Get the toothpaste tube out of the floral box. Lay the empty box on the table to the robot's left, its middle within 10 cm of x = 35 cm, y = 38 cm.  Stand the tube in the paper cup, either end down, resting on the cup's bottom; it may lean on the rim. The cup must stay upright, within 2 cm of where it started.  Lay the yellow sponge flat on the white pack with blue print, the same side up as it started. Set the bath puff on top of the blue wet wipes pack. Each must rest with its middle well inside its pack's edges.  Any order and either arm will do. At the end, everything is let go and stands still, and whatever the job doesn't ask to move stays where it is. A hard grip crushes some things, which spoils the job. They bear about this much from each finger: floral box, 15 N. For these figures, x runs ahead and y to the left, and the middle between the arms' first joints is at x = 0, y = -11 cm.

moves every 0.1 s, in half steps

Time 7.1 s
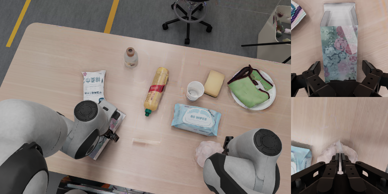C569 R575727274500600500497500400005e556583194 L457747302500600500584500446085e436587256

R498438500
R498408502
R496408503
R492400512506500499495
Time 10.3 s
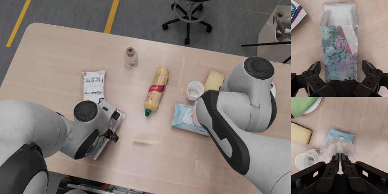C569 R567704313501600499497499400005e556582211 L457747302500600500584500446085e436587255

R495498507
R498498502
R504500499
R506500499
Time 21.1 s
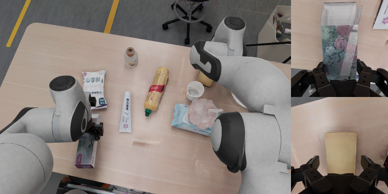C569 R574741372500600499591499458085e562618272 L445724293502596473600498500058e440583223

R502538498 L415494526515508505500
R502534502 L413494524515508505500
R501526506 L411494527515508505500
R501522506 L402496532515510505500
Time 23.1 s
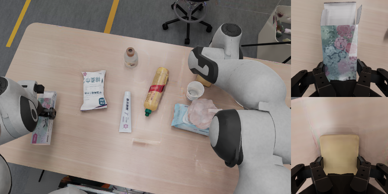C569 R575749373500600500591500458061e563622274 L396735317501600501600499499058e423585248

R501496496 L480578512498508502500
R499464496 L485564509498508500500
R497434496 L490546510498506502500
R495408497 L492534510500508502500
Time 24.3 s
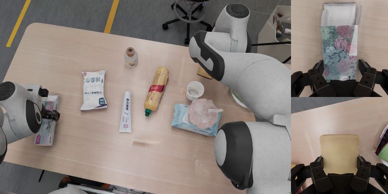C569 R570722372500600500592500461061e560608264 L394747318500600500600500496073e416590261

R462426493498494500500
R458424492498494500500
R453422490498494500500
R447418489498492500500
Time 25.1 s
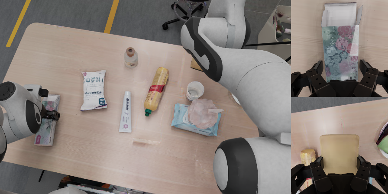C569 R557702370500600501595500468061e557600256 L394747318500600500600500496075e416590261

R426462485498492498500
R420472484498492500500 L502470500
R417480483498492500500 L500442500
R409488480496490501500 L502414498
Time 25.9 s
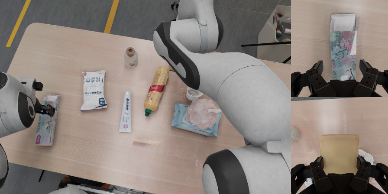C569 R535699367500600500597500476061e551598253 L392736320499600499600501496075e421586252

R422490484498492500500 L515404483
R419490482498492498500 L517432483
R417490483500492498500 L519460482
R407490483500492498500 L519480480
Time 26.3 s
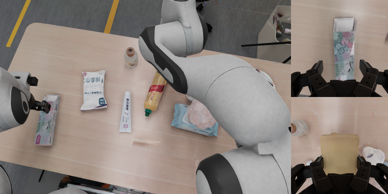C569 R522699364500600500598500481061e548598253 L392725321497600500600503496075e426583242

R422490486498494500500 L521490480501500494500
R418490487498492500500 L521490480501500494500
R418492487498492500500 L517488483
R408492487498492498500 L512486488
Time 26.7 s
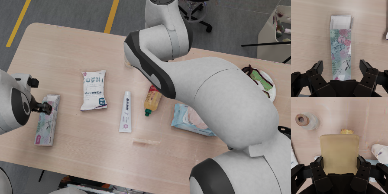C569 R510698361500600500599500485061e545598253 L394725319500600500600500496075e426583241

R421492492498492498500 L505486493
R415492493498492498500 L502490498
R412494496498492500500
R402494498498492500500 L498502502
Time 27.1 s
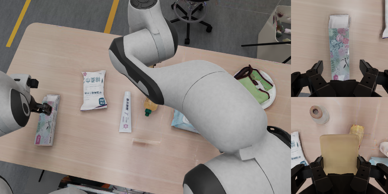C569 R499698358500600501599500489061e542598252 L395723318500600501600500496075e428583238

R417498503498494500500 L496506503
R411500504498492500500 L496506503
R408504507498492500500 L496506503
R398506507496492499500 L496506503
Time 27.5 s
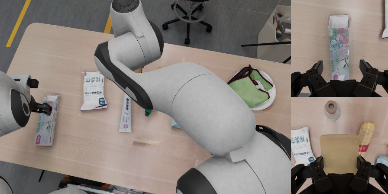C569 R487697356500600501600500493061e539599252 L395723318500600501600500496075e428583238

R412506508496494499500 L496506503
R408506509496492501500 L496506503
R404506508496492501500 L496506503
R396506507496492501500 L496506503
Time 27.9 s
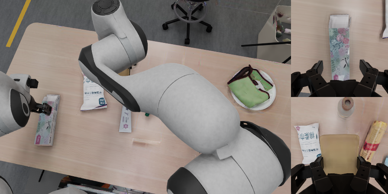C569 R476697354500600501600500498061e535602254 L394723318500600501600500496075e428583238

R410504509496494501500 L498506502
R406510507498492500500 L499506504
R403516506498492500500 L499504504
R395520503496490501500 L499502506
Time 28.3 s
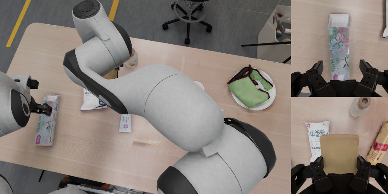C569 R464698352500600501600500502061e531605256 L395724317500600500600500496075e428583238

R412518506496492501500 L497500507
R418536509496494501500 L497500507
R427556510 L497500505
R427574510
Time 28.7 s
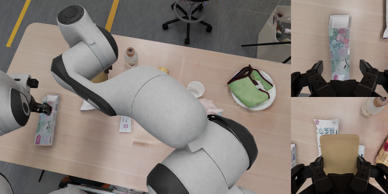C569 R454702351501600501600499506061e526609259 L394724318500600500600500496075e427583239

R437564510498498500500
R444572515
R452580517
R459588518
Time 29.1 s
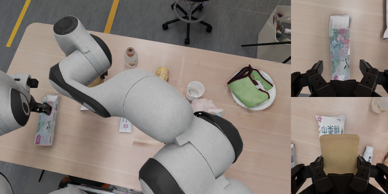C569 R449713349501600500600499507061e523615262 L394724318500600500600500496075e427583239

R465576519
R467572518
R469562518
R469554518
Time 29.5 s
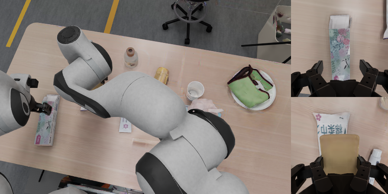C569 R448723349501600499600499507061e521619264 L394724318500600500600500496075e427583239

R471546520
R471540520
R473536519
R475532519
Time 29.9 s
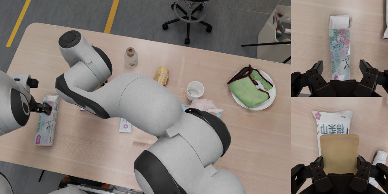C569 R447728349501600499600499507061e520622266 L394724318500600500600500496075e427583239

R475530519
R475530521
R475530521
R475526521
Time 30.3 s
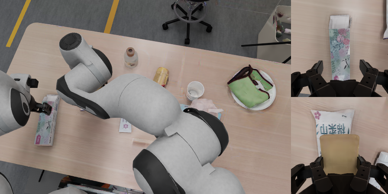C569 R446730349501600499600499507061e519623266 L394724318500600500600500496075e427583239

R477520520
R477514519
R479512518
R479510518
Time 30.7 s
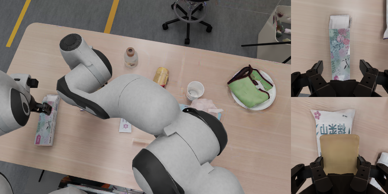C569 R446731349501600499600499507061e519624266 L394724318500600500600500496075e427583239

R479510518
R479510518
R483506517
R490500514
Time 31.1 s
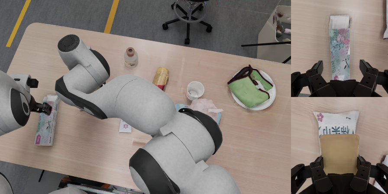C569 R444733351501600500600499507061e517627267 L394724318500600500600500496075e427583239

R498496509
R503492504
R504492499
R503494495
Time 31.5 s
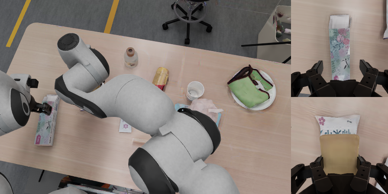C569 R443733352500600501600500506061e517628268 L394724318500600500600500496075e427583239

R505496493
R505498493
R505498493
R505498493
R505498493
R505496493
R503496495
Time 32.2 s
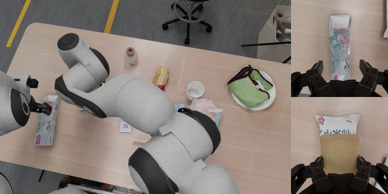C569 R443733352500600500600500506061e517628268 L394724318500600500600500496075e427583239

R503496495
R503496495
R503496495
R503496495
R501496496
R502498498
hold
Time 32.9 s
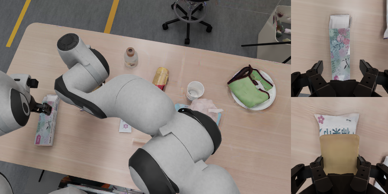C569 R444733351501600500600499507061e517627267 L394724318500600500600500496075e427583239

hold
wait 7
R495518505
R494536511
R494546511
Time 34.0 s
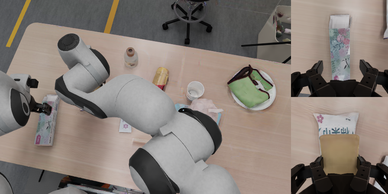C569 R444734351501600500600499506061e517627267 L394724318500600500600500496075e427583239

R494552513
R491544516
R491532518
R490522520502500502524
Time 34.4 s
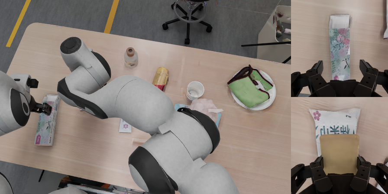C569 R444738350501600498600499506062e517629268 L394724318500600500600500496075e427583239

R490514520504500501524
R490512520504500501522
R490514520504500501509
R489514518
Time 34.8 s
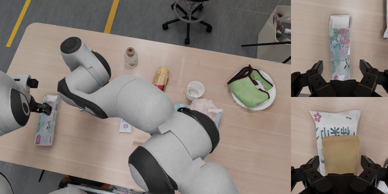C569 R444738351501600499600499506085e517630269 L394724318500600500600500496075e427583239

R492514514
R494510509
R495504505
hold
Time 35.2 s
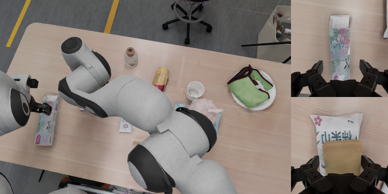C569 R443740353500600500600500506085e516632270 L394724318500600500600500496075e427583239

R498494498
R502494498
R504496497
R506498497
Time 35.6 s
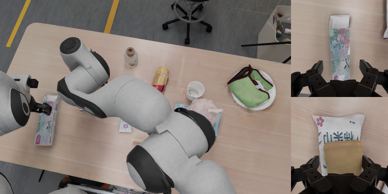C569 R442740353500600500600500506085e516632269 L394724318500600500600500496075e427583239

R507468497
R509436494
R511408492
R514414487
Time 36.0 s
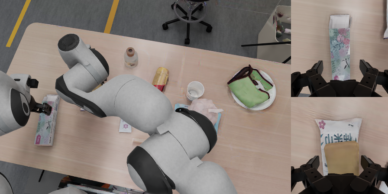C569 R442734355500600502600500506085e516630268 L394724318500600500600500496075e427583239

R536422473
R559436458494500499500
R582446446492500499500
R574460448492500501500
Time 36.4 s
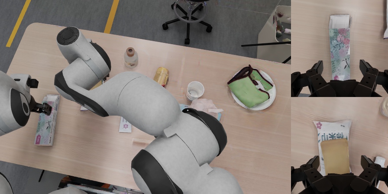C569 R448725354502600503600498506085e519623266 L394724318500600500600500496075e427583239

R578464441493498503500
R579468434493498505500
R586470429493498505500
R571474434493500507500
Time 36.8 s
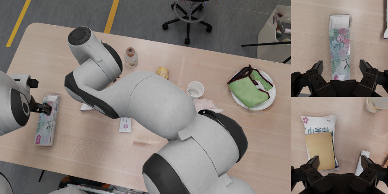C569 R459721350503600502600497506085e525613262 L394724318500600500600500496075e427583239

R575472433493500507500
R579470430495498507500
R586470427495498507500
R573474433495500507500
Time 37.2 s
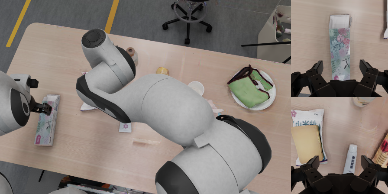C569 R470718346503600502600497506085e531606257 L394724318500600500600500496075e427583239

R577472431495500507500
R579472430495500507500
R584472427495498507500
R569476436497500505500
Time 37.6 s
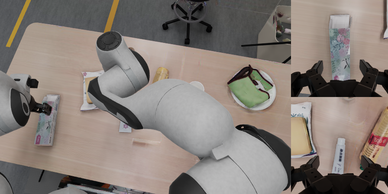C569 R480715341503600501600497506085e536599251 L394724318500600500600500496075e427583239

R573474433497500505500
R575474431497500507500
R584472427497500507500
R571476436497500507500
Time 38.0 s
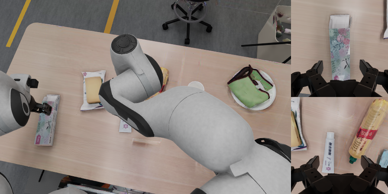C569 R489713337502600501600497506085e540594245 L394724318500600500600500496075e427583239

R575476435
R577476435
R585476431
R570480438
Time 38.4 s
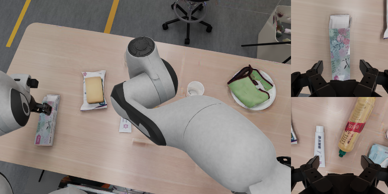C569 R500710332502600500600498507085e544590238 L394724318500600500600500496075e427583239

R574478437 L528502497502500500485
R578478437 L556506496504498499485
R587476433 L580510493508498501486
R574480439 L574506494506496499500
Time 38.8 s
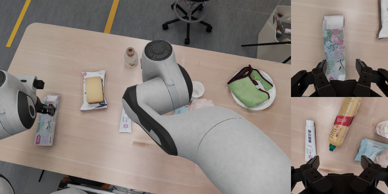C569 R512706327502600500600498507085e547586229 L400725318499600502600501494060e429583238

R576480439 L580506491508496499500
R578478437 L582504493507494497500
R585478431 L590506493509492496500
R572482438 L574504494507492497500
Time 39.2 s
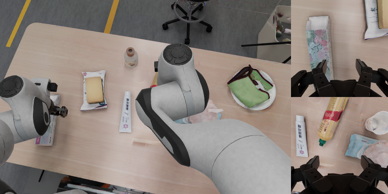C569 R523703322502600500600498507085e549584221 L411727317499600505600501494060e431582236

R573480435 L578506492507494497500
R575480433 L580506493510492498500
R582478428 L588506492510492498500
R569482434 L574504492507492497500
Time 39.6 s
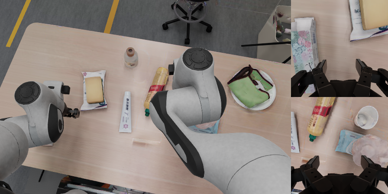C569 R534700318502600501600498507085e550583214 L423728316499600509600501494060e434582235

R571482432 L574504492507494497500
R572480430 L576504494507494497500
R580480426 L586506492510492498500
R565484433 L572506493507492497500
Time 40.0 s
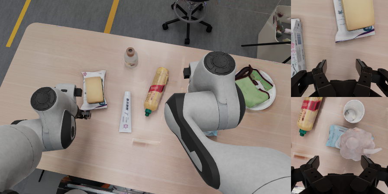C569 R544698314502600501600498507085e552582207 L432729316499599512600501494060e435582234

R567482433 L573508490507492497500
R568482430 L576508492507494497500
R576482427 L584510492507492497500
R561486436 L572510493506494497500
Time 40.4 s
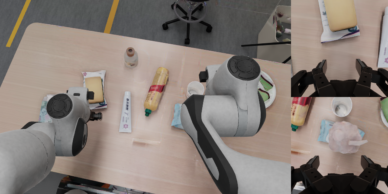C569 R556694309501600500600499506085e553582200 L445730315500599517600501495060e438582233

R565484433 L574514492504494497500
R569484432 L578518494506492497500
R578482428 L586520494506492497500
R567486435 L569520497504494497500
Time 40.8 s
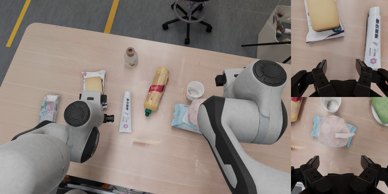C569 R566691304500600500600500506085e554583194 L456730313499598522600502496060e442583233

R569486434 L571524497503496495500
R569486432 L575526500503496495500
R576484429 L589530500503494493500
R562488438 L580526501501494492500
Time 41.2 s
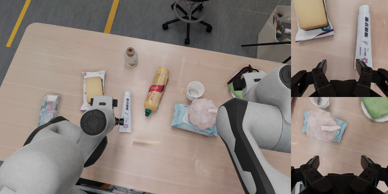C569 R578688299500600500600500505085e554583189 L464732311496597525600505496060e448584234

R563488435 L587532506500494490500
R565488435 L593536509500496488500
R569486432 L598540510500496488500e543522567
R556488439 L592534511500496488500e538522560
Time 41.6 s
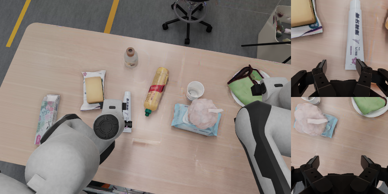C569 R589685294500600500600500505085e554584186 L471737310496596526600505497060e455586239

R548488442 L578524512500496488500e525516548
R539490448 L561514513500496490500e517512536
R534490453 L542502519502496491500
R528492456 L527494523505496493500
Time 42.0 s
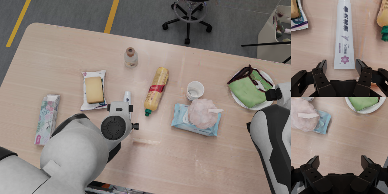C569 R596684290500600501600500505085e554585183 L477741309499597524600502497060e457588243

R523492461 L521490525505496495500
R518494464 L521490525505496495500
R514494465 L520490523503496495500
R512494465 L518492521
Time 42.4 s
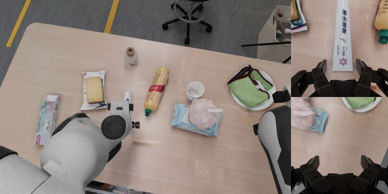C569 R600683289500600501600500505085e554585183 L478740310500597525600501498060e457588244

R512494465 L513494516
R512494465 L506498509
R506496468
R501496471
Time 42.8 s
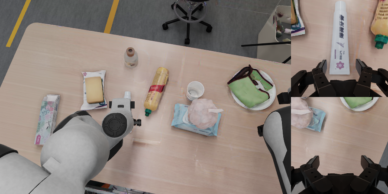C569 R603682287500600501600500505085e554585183 L480739312501597526600500499060e457588244

R495498472
R493498473
R493500473
R493500473
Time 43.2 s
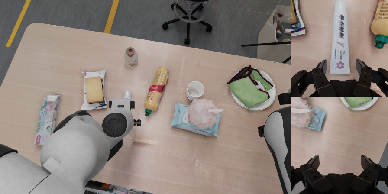C569 R603682287500600500600500505085e554585182 L480739312501597526600500498060e457588245

R494500477
R495502483
R494504489
R495504493
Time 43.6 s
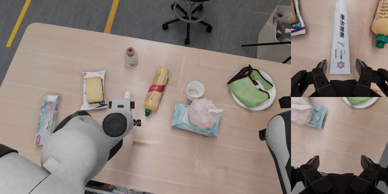C569 R602682284499600500600501506085e553586180 L480740312500597526600500499060e457588245

R496504499
hold
R501500504
R503500506
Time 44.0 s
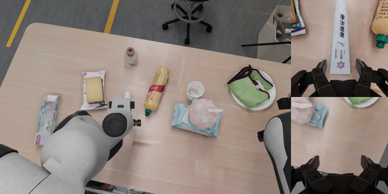C569 R601682283500600500600500507085e552586179 L480740312500597526600500499060e457588245

R503500506
R503500506
R503500506
R503500506
R503500506
R503500506
R503500506
R503500504
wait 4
L501510516502502500500
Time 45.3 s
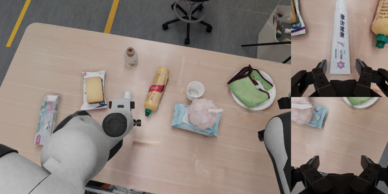C569 R602682284500600500600500507085e552586179 L480740312500597525600500498060e457588245

L500520531502504500500
L499520537
L494520546
L496518543502502500500
